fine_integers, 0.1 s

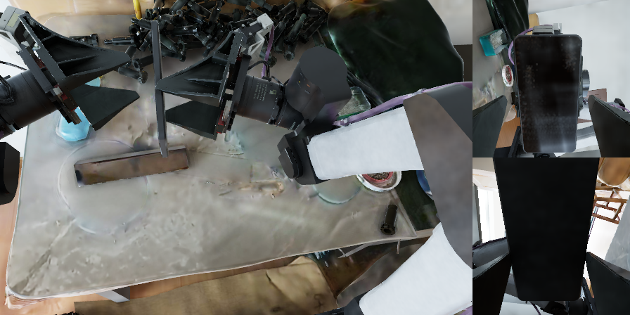R 339 -19 200, 43 90 6, 15 0 -99, 79. L 379 38 206, 43 -90 7, -16 0 99, 87. Camera 60 1 563, 43 -21 -88, -23 -97 12
33948,-1854,20040,-15104,2302,-4621,7874,37944,3822,20607,15029,2258,4704,8662

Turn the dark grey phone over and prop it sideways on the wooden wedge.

33948,-1854,20041,-15106,2305,-4617,6038,37680,3133,20455,15040,2119,4547,8668
